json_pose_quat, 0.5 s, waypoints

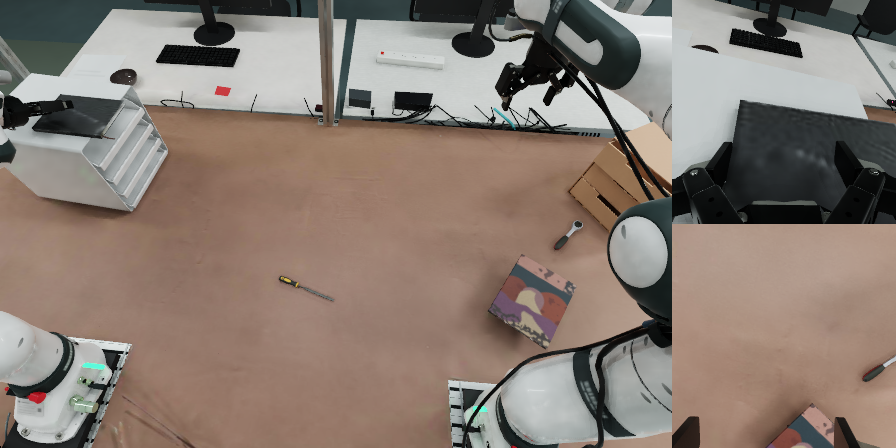R 560 -487 461, -1 -7 -100, 19 -98 6, 88. L 638 709 308, 82 -22 -53, -9 -96 27, 88. Camera -112 -145 989, 53 6 -84, 10 -100 0
{"right": {"position": [0.560, -0.487, 0.461], "rotation": [0.032, 0.995, 0.097, -0.008], "gripper": 0.088}, "left": {"position": [0.638, 0.709, 0.308], "rotation": [0.139, 0.873, 0.025, 0.466], "gripper": 0.088}}

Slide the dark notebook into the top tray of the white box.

{"left": {"position": [0.640, 0.723, 0.320], "rotation": [0.136, 0.895, 0.019, 0.424], "gripper": 0.087}}
